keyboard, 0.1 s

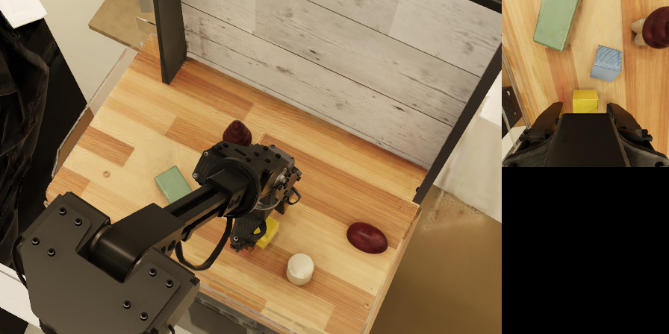R 12 826 269, 0 100 0, 60 0 80, 46. Camera 864, 0 93 38, 100 0 0

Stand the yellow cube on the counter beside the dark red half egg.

> f3
